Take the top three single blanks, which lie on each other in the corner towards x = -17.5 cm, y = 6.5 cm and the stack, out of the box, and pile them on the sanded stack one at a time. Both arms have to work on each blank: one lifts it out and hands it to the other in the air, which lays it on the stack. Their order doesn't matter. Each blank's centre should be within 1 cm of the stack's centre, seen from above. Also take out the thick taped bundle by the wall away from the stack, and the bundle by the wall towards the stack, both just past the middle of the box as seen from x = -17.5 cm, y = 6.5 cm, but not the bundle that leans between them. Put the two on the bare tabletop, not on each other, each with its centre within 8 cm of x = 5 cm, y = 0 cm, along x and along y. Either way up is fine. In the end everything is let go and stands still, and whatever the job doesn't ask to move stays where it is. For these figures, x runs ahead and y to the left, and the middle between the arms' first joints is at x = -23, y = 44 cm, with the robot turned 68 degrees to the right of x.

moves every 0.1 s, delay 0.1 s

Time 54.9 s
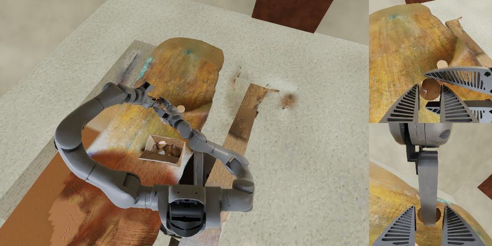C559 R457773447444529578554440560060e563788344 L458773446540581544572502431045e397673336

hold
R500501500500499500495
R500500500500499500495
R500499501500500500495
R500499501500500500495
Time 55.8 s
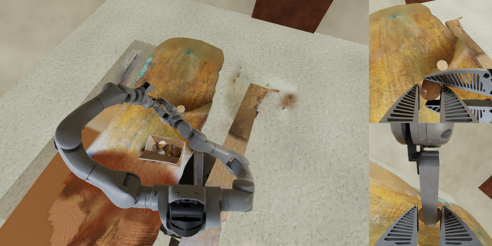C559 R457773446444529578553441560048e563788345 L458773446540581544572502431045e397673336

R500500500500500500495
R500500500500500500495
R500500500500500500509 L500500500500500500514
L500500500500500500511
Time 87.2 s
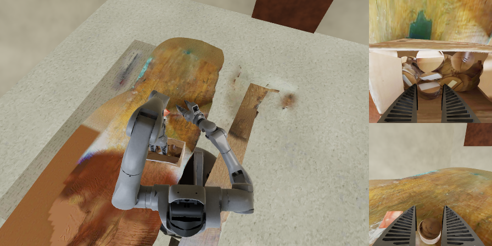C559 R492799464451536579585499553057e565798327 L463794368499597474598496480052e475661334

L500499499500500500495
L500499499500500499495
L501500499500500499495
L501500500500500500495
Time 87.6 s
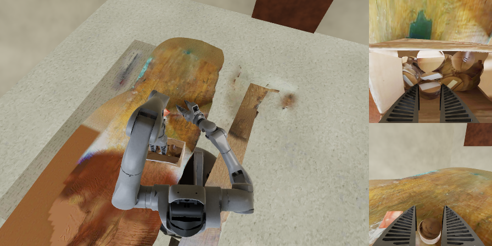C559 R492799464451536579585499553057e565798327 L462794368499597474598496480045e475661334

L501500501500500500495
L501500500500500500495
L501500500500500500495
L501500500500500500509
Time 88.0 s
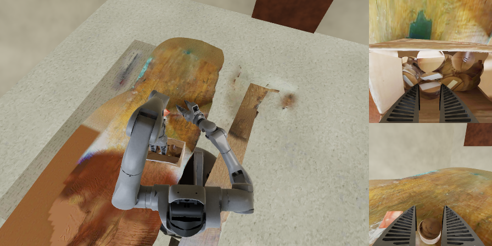C559 R492799464451536579585499553057e565798327 L462794368499597474598496480044e475661334

hold
hold
hold
L500495501494500501500
L501490502488500502500
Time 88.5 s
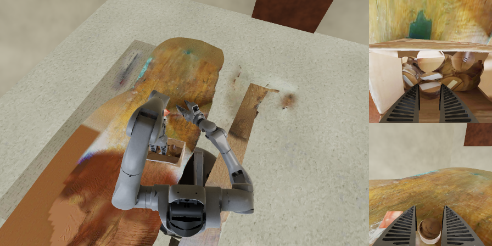C559 R492799464451536579585499553057e565798327 L463794368499597474598496480044e475661334

L499489505492500501500
L498490506
L497491505
L497490506502501500500
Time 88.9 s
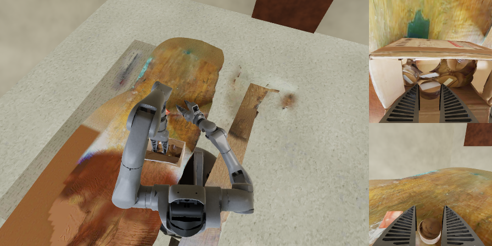C559 R492799464451536579585499553057e565798327 L464789370498594465598495481044e473664341

L498488507504502500500
L500487508504503500500
L500488508504503499500
L500487505505503499500
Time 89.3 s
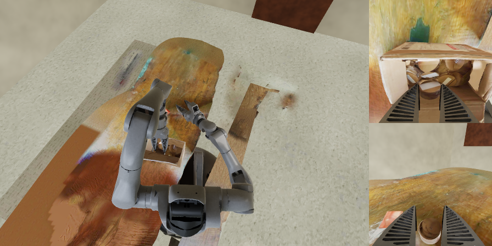C559 R492799464451536579585499553057e565798327 L464785373498595469598495479044e472662338

L500485502506503499500e500487479
L499485502506503499500
L498485502506503499500
L499485502506503499500
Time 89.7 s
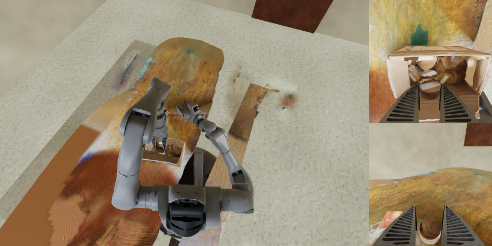C559 R492799464451536579585499553057e565798327 L465779374500597476597494475044e470657332

L499490502504502499500
L499491502504502499500
L499488501505503499500
L499485502506504499500
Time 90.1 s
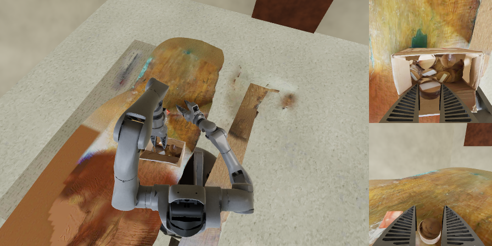C559 R492799464451536579585499553057e565798327 L465774374502598482596493473044e468653325

L500485502506503499500
L500485502506503499500e498493479
L499491502504503500500
L499491502504503500500
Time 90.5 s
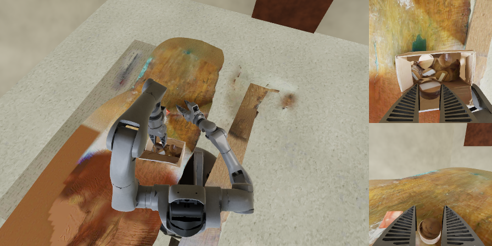C559 R492799464451536579585499553057e565798327 L465769374503599488595493470044e465650318

L499488501505503499500
L500485502505503499500
L500485502506503499500
L499485501506503499500
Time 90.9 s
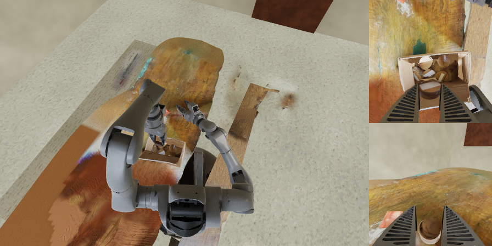C559 R492799464451536579585499553057e565798327 L465764375505600494594494466044e463647311

L499490501504502500500
L500497501
hold
hold
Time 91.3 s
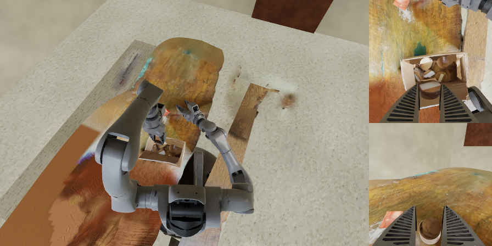C559 R492799464451536579585499553057e565798327 L465760375506600498593494465044e461646306

hold
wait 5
L499500504500501499500e496499502
L499502512502503498500e492499506
L502505523504504496500e486498512
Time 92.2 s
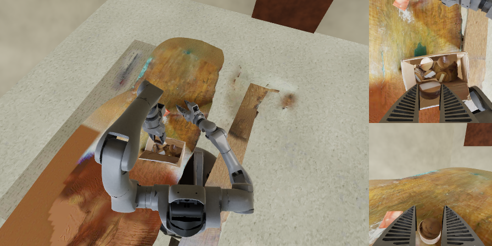C559 R492799464451536579585499553057e565798327 L464761376506600499593494463044e460646307

L503508533505506495500e480499518
L504512543506508493500e474500525
L508514551508509491500e469502529
L510516556509509489500e464505532
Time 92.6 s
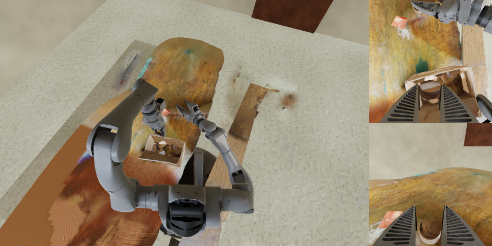C559 R492799464451536579585499553057e565798327 L466764391513599507588492453044e452646314

L511518560510510487500e460509536
L513520560511511485500e456514538
L511522559512510484500e453520538
L511523556512509484500e452526538
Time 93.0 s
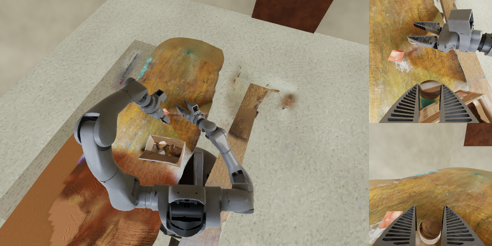C559 R492799464451536579585499553057e565798327 L472771416533593518576486436044e437650328

L509524551512509484500e451533537
L507526543511508483500e451538534
L503527534511507483500e452543529
L498528525511507484500e453546523
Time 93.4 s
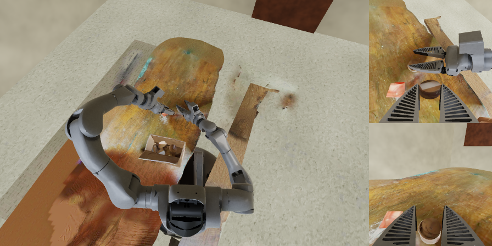C559 R492799464451536579585499553057e565798327 L477779436556578528562484423044e418663342

L496528516511506485500e456548518
L492529507510505486500e460549512
L490528498509504487500e463548507
L488528491508503488500e467546502
